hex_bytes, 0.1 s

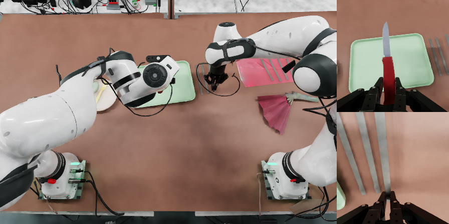R 243 991 523, 1 93 -36, 100 2 9, 11. L -44 809 458, 0 89 45, 100 0 1, 27. Camera 1028, -1 93 36, 100 1 0

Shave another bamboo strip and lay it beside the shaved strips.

800800800808804805FFF800800800800800800FFF
